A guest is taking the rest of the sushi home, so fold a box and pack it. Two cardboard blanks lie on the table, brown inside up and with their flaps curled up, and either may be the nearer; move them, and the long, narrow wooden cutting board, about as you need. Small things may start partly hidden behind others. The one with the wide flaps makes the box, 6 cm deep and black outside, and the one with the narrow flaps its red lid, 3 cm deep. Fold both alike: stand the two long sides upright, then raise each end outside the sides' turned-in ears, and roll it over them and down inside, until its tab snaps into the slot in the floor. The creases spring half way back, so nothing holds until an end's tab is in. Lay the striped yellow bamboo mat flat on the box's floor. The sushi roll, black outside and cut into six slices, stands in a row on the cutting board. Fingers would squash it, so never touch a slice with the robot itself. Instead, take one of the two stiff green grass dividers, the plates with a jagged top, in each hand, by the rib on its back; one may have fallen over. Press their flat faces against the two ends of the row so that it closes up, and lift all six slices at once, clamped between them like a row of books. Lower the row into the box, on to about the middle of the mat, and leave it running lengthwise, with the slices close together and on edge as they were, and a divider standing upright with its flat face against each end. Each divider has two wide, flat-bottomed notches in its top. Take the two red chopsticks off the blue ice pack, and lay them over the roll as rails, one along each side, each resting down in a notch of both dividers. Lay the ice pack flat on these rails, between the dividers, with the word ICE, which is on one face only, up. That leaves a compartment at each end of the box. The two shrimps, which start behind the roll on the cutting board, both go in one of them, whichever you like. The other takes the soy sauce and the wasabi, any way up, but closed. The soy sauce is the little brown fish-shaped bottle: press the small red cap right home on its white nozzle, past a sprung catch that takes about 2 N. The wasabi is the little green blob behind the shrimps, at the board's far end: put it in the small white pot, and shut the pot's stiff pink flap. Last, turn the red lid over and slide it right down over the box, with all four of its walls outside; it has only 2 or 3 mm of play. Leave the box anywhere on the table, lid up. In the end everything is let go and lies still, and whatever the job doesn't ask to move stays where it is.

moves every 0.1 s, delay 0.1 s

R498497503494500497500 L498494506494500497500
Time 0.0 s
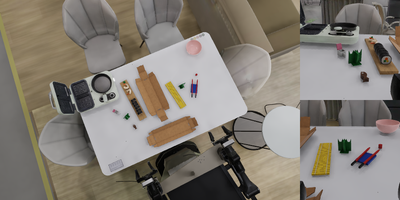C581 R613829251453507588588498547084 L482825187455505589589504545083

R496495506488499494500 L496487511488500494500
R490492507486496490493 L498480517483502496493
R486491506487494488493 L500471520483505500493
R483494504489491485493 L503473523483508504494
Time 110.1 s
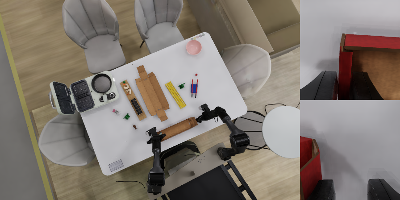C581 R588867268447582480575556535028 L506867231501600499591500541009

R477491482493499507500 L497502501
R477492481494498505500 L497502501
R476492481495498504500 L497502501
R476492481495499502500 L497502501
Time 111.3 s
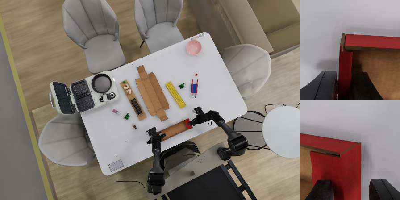C581 R576865262451585481578553535030 L506867231501600499591500541009

R494498492503499487496 L497502501
R496498495504500486500 L497502501
R497498497506500486500 L497502501
R497499498506500486500 L497502501
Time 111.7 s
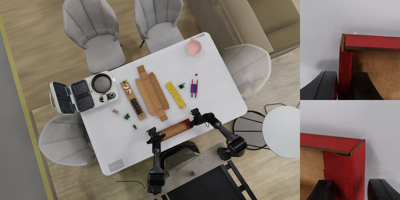C581 R575866261463591484583541538027 L506867231501600499591500541009

R497500499507501486500 L497502501
R498500500507501486500 L497502501
R498501500507501486500 L497502501
R498503500507501485500 L497502501
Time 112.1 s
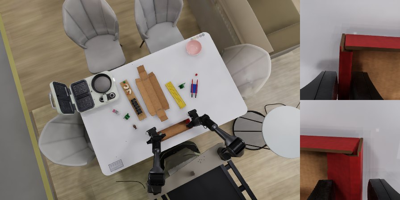C581 R575866260480598492589522540027 L506867231501600499591500541009

R499503500507501485494 L497502501
R501503501507500484495 L497502501
R502501501505500489500 L497502501
R501499501503500494500 L497502501
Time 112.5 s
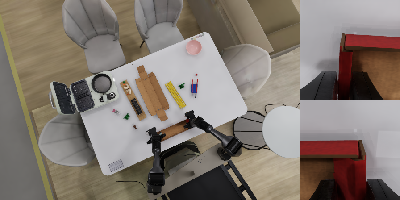C581 R574868260495600498591505541023 L506867231501600499591500541009

R500498501502500497500 L497502501
R500497500 L497502501
R500498500 L497502501
R500498501 L497502501
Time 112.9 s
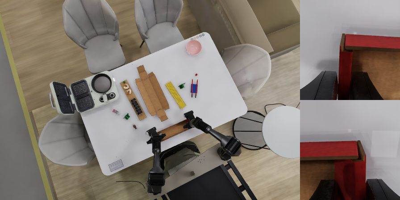C581 R575868260498600500591502541023 L506867231501600499591500541009

R500497500 L497502501
R500497500 L497502501
R500498500 L497502501
R500498500 L497502501
R500497500 L497502501
R500497500 L497502501
R500498500 L497502501
R501498501501499498495 L497502501
R502498501501499498495 L497502501
R503498502501499499492 L497502501
R503498502501500499494 L497502501
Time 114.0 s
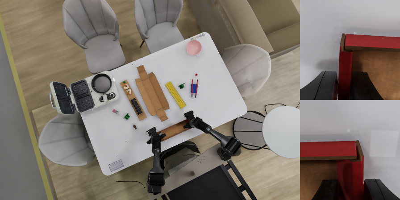C581 R575868260499600500591501541019 L506867231501600499591500541009

R503499502501499499493 L497502501
R503499502501499499495 L497502501
R503499502501499499494 L497502501
R504499501500499499495 L497502501
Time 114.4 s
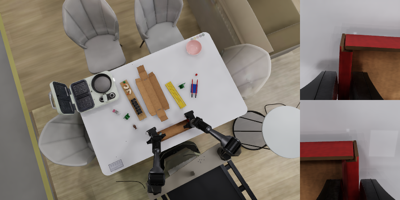C581 R576868260499600500591501541011 L506867231501600499591500541009

R503499501501499499489 L497502501
R502499501501499500491 L497502501
R502499501501499500492 L497502501
R503499500501499499492 L497502501
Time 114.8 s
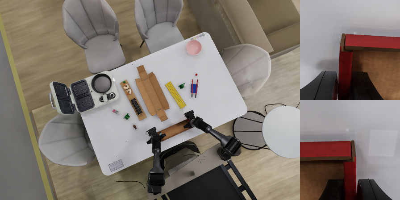C581 R576868261499600500591501541008 L506867231501600499591500541009

R503499500 L497502501
R503499500 L497502501
R502499500 L497502501
R503499500 L497502501
R503499500 L497502501
R502499500 L497502501
R502499500 L497502501
R503499500 L497502501
R503499500 L497502501
R502499500 L497502501
R502499500 L497502501
R502499500 L497502501
R502499500 L497502501
R502499500 L497502501
R502499500 L497502501501499500516
R502499501 L497502501501499500516
R502499501 L497502501500499500512
L497498499
L498497498
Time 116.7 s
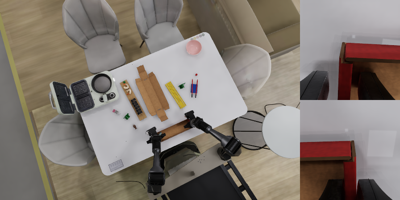C581 R576868261500600500591500541008 L506869232501600501591499541023

L498496499
L498496499
L498481498
L498465498
L498461499
L498454500
